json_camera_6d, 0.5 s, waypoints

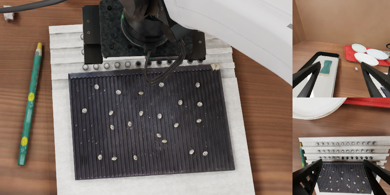R -9 -63 735, -10 19 98, 99 -4 11, 95. L -294 -56 581, -4 -91 40, 100 -5 -2, 95. Camera 730, 7 -32 -94
{"right": {"position": [-0.009, -0.063, 0.735], "rotation": [-0.064, -0.981, 0.183, 0.993, -0.044, 0.109], "gripper": 0.095}, "left": {"position": [-0.294, -0.056, 0.581], "rotation": [-0.044, -0.400, -0.915, 0.998, -0.054, -0.024], "gripper": 0.095}}

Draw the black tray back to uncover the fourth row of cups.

{"right": {"position": [-0.010, -0.055, 0.754], "rotation": [-0.080, -0.963, 0.258, 0.994, -0.056, 0.099], "gripper": 0.095}, "left": {"position": [-0.294, -0.056, 0.581], "rotation": [-0.044, -0.400, -0.915, 0.998, -0.054, -0.024], "gripper": 0.095}}
